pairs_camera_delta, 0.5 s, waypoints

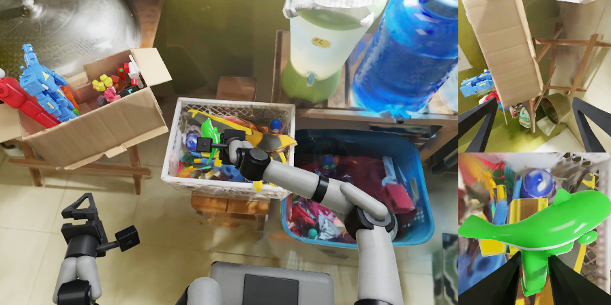R -15 -18 1007, -32 -3 95, 8 -100 -1, 32. L -311 134 735, -15 -59 79, -1 80 60, 89. Camera 1388, -6 -41 -91

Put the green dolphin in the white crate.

R: position x=-2 y=+6 z=+16 rotation rx=+0.2 ry=-0.2 rz=-0.2 grip=-6 | L: position x=+1 y=+0 z=+1 rotation rx=+0.0 ry=-0.1 rz=+0.1 grip=+1
